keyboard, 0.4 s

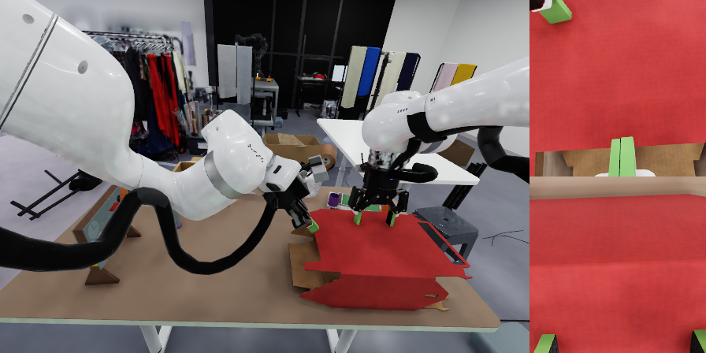R 327 410 490, 0 98 -20, 100 0 -2, 87. L 142 382 437, 66 75 0, 1 0 -100, 0. Camera 532, 3 49 87, 100 -6 0

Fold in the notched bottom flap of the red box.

R> f2 L> d1 f1 w1 e1 x1
